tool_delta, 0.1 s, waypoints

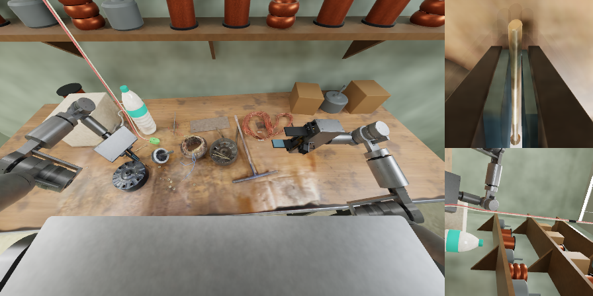R 188 358 290, -98 -16 -12, 18 -97 -15, 68. L -438 611 368, 45 87 -23, 45 0 89, 3. Base. Head 0 54. Camera 633, -1 82 58, 100 1 0

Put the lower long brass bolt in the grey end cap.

R500500500499500500501 L455492435499499501497 B500500499 E500499
